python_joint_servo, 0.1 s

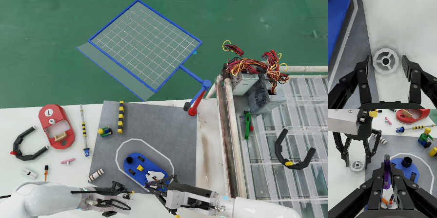R joints 71 -58 -57 48 -53 -58 -21, 432 52 141, 19 87 -46, 98 -13 15, 9. L joints -94 65 88 -48 75 63 6, 377 149 14, -7 -35 -93, -98 21 -1, 53. Camera 447 23 918, 34 -3 -94, 3 -100 4
right.servo_j([1.232, -1.006, -0.992, 0.841, -0.931, -1.012, -0.362])
right.gripper.move(0.009)
left.servo_j([-1.632, 1.129, 1.543, -0.829, 1.307, 1.103, 0.096])
left.gripper.move(0.053)

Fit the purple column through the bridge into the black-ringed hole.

right.gripper.move(0.000)
left.servo_j([-1.635, 1.124, 1.544, -0.832, 1.309, 1.104, 0.093])
left.gripper.move(0.054)
